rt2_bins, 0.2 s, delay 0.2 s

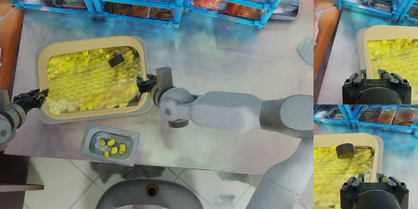R 507 53 81, 48 37 -79, 33 -91 -23, 31. L 437 387 71, 60 -17 -79, 3 -97 22, 31. Camera 154 -21 1353, 20 1 -98, 7 -100 0

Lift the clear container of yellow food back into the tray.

0 112 117 154 128 128 128 175 109 133 154 128 128 128 176
